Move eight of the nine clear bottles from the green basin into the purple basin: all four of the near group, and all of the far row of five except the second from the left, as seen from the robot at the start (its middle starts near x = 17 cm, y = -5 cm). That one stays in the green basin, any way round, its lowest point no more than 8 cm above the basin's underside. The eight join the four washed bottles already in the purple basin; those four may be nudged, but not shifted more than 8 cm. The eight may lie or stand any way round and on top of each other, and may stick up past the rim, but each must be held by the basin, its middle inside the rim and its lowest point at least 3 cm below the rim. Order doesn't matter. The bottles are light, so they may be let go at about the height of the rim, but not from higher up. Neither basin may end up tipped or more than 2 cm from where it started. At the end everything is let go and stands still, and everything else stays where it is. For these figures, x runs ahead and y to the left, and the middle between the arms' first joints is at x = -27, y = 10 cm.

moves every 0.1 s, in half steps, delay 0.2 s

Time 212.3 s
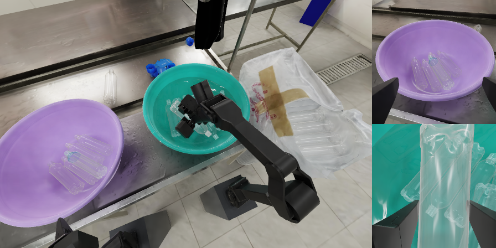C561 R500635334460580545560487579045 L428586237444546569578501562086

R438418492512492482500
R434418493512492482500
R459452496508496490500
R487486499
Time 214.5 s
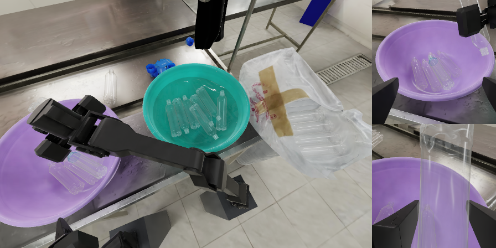C561 R409598306422540548548490587045 L428586237444546569578501562086

hold
hold
hold
R488526500498500497500
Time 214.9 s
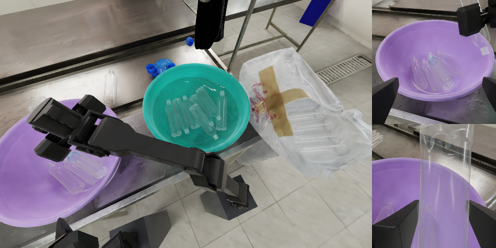C561 R409597306422540548548490587045 L428586237444546569578501562086

R463588505494502487500
R437668505488502474500
R433714503485502469500
R448704500484502472500
R469638496491502482500
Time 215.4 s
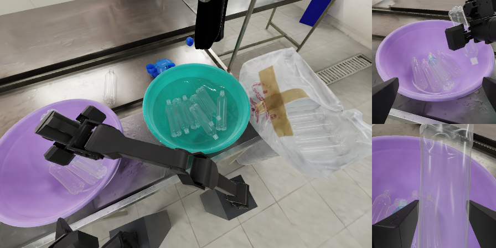C561 R402619307427551546548489587045 L428586237444546569578501562086

R487558499496500493500
R497510499
hold
hold
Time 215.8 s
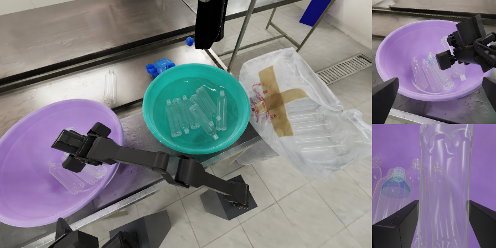C561 R397643307434561544548489587045 L428586237444546569578501562086

hold
hold
R502498499501502497525
R502496496501500497525
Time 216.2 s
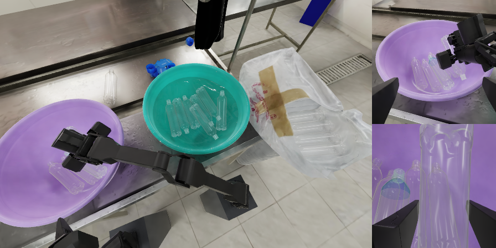C561 R397643307434561543548490587045 L428586237444546569578501562086

R502490496500500500515
R504490500
R509478496
R516466495500498500500
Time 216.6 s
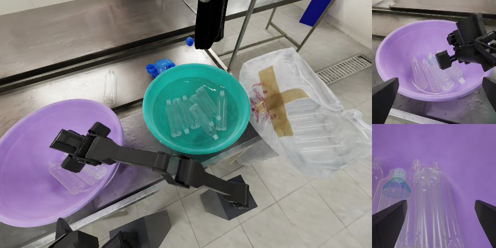C561 R397642306434561544548489587070 L428586237444546569578501562086

R529442498497490502500
R539422501493482504500
R545422511489476505500
R545428518489472505500
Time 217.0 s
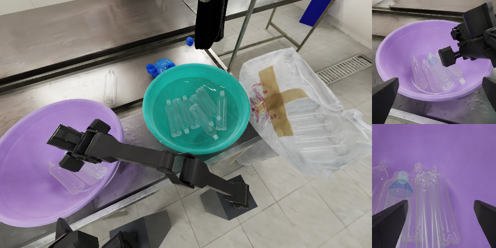C561 R401634305432562540544491589069 L428586237444546569578501562086

R528458513492482503500
R509484506498494501500
R499500498
hold
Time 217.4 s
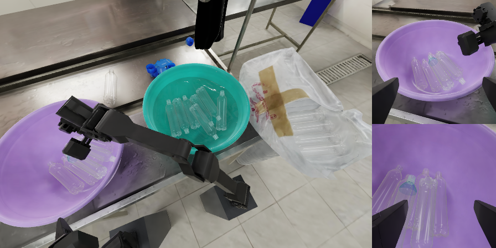C561 R408622308425562525531498595069 L428586237444546569578501562086

hold
hold
hold
hold
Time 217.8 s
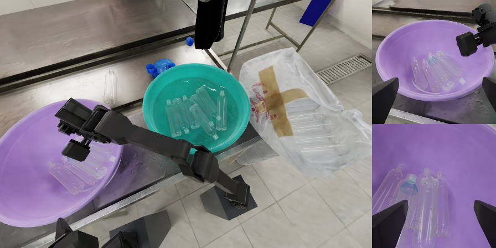C561 R407622308426562526531498595069 L428586237444546569578501562086

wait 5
R508500509
R530496535501504497500
R567490574502510492500
R602488603502512489500
R639488620501516487500
R669490622499518484500
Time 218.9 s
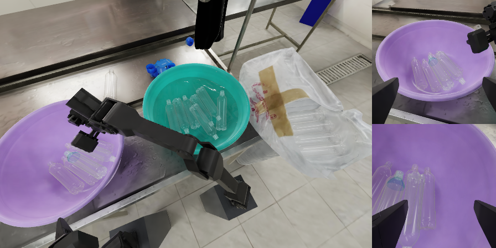C561 R417621318429564529535497593069 L428586237444546569578501562086

R696490612498520482500
R717494596496522483500
R726498570495524484500
R727504541491524487500
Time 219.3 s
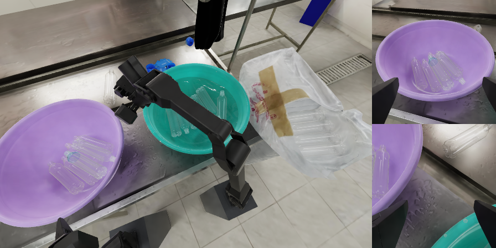C561 R452618341440571537547493588069 L428586237444546569578501562086

R719508511491522489500
R703512486492522491500
R678516466491520494500
R652518454491520497500
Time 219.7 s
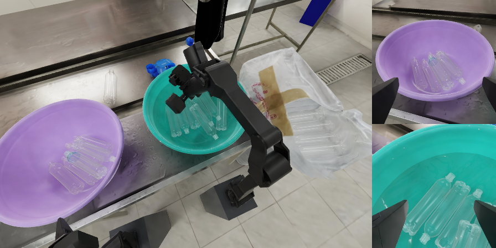C561 R497618348453578542560493580069 L428586237444546569578501562086

R619520449492518498500
R590516451494514499500
R562514463496510500500
R535508477
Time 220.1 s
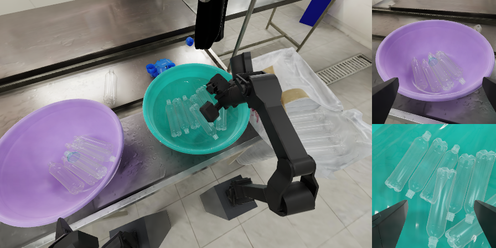C561 R526621339460581543570496571069 L428586237444546569578501562086

R512504490
hold
hold
hold
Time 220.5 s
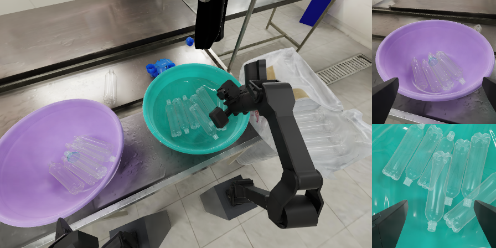C561 R532622335462581544573498569069 L428586237444546569578501562086

hold
R498506504
R495524510502504499500
R491548523503508498500
R487570528502512499500
R484582527504512500500
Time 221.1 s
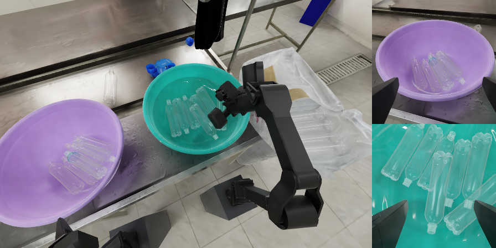C561 R531625336462581545573497568069 L428586237444546569578501562086

R481588522504514500500
R481586515506514501500
R485574507506514501500
R491560501504510502500
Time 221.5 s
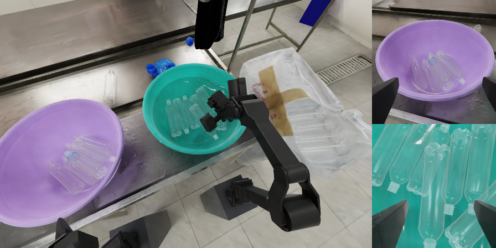C561 R528642340467580550579494561069 L428586237444546569578501562086

R496536500503506501500
R497514499
hold
hold
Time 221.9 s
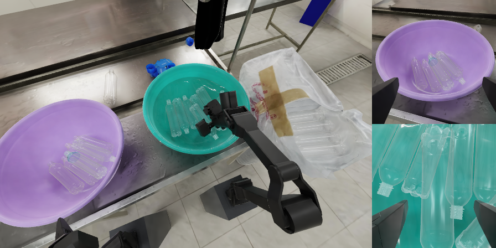C561 R526652341470579554582493556069 L428586237444546569578501562086

hold
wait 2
R498512504
R494522506
R495524508
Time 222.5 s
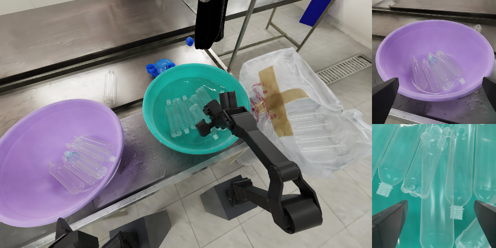C561 R526652341470579554582493556069 L428586237444546569578501562086

R497524507498502501500
R495526508
R496520505
R496518505
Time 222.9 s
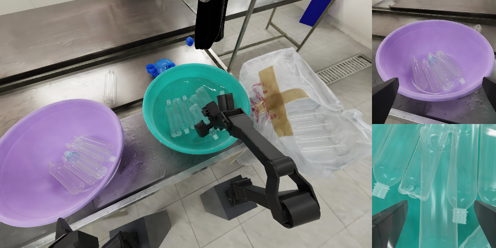C561 R525657342470579554583493556069 L428586237444546569578501562086

R495520508
R495524508
R495522508
R495522508
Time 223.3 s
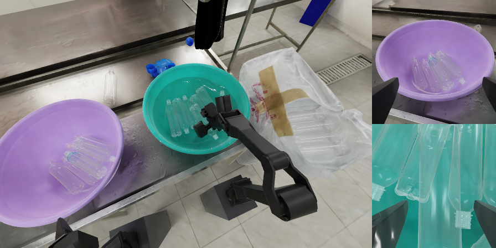C561 R525661343470579554583494556069 L428586237444546569578501562086

R495522508
R496516505499500498494
R499508503499500498494
R501504502500500500488
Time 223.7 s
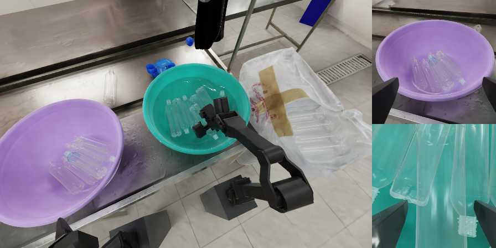C561 R524665344470579554583494556068 L428586237444546569578501562086

R498502501500500500488
R498502501500500500488
R498502501500500500488
R502486496500502500494
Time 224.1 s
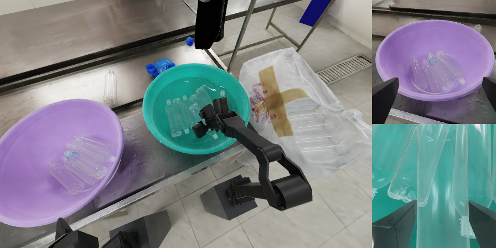C561 R524666345470579553583493556050 L428586237444546569578501562086

R505470490498502501488
R497438481495506503488
R488414474492512505494
R473404472489516509488
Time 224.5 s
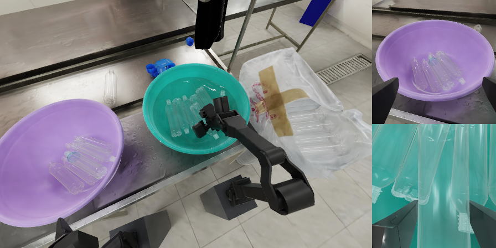C561 R524662343471580553583494555046 L428586237444546569578501562086

R465408472488518510494
R456410476488518510494
R452412477487518509494
R445416478485520510504
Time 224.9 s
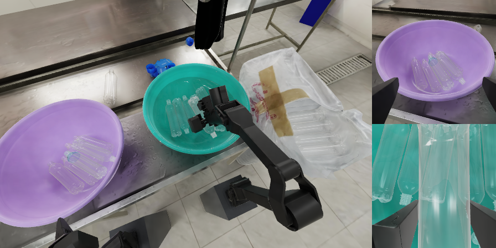C561 R518644338472582550589503546045 L428586237444546569578501562086

R442418480485520510500
R438420481486520511500
R438422481486520511500
R462454489492512505500
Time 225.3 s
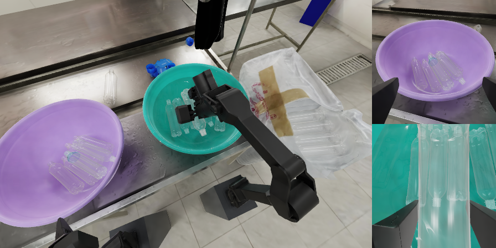C561 R507627334473585545594513532045 L428586237444546569578501562086

R488484496
hold
hold
hold
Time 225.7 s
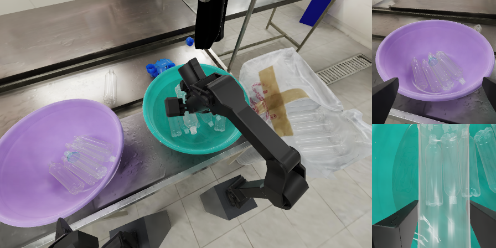C561 R501619332473586543595517525045 L428586237444546569578501562086

R476496504500494504500
R412484504504478514500
R328468495509460525500
R255456468511442536500
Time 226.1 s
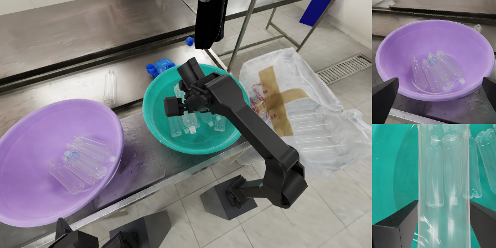C561 R498619333471586543594519527045 L428586237444546569578501562086

R212452422511430543500
R203456368509424547500
R225464325506426546500
R275472307503432541500
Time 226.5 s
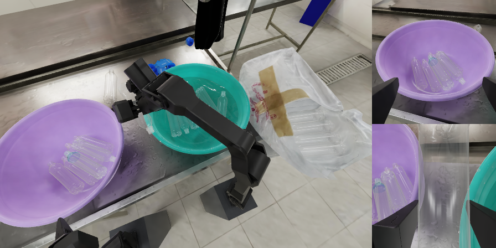C561 R448612323436571529569536563045 L428586237444546569578501562086

R338480324499444532500
R410490382499466520500
R466496451500486507500
R493498493
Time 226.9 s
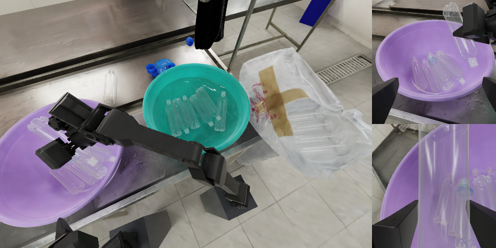C561 R406608289415552496525548584045 L428586237444546569578501562086

hold
hold
hold
hold
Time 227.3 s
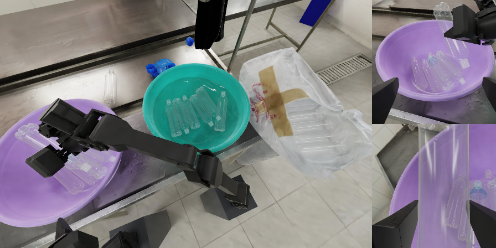C561 R404608286414550493522548585045 L428586237444546569578501562086

R476538492499498498500
R428626473496494491500
R400704453496492483500
R423688455496492483500
R466592477499496491500
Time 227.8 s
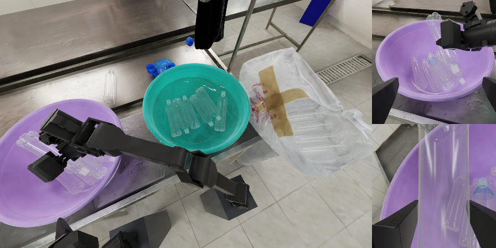C561 R395623282416553490521548585045 L428586237444546569578501562086

R493512497
R499488503
R500496500
hold
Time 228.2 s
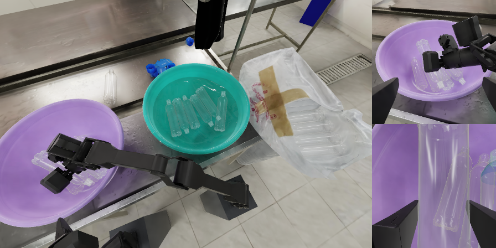C561 R388642278419558488521548585045 L428586237444546569578501562086

hold
hold
R501496502501500502525
R503494501501500502525
R506492501500500500515
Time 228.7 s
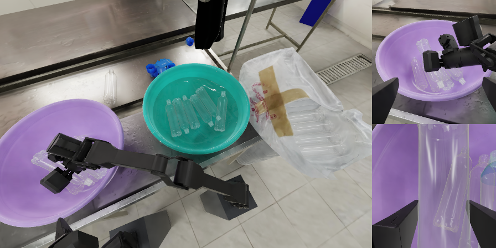C561 R388641278419558488521548585050 L428586237444546569578501562086

R506488501
R515474505500502500500
R522460508
R539434516503508501500
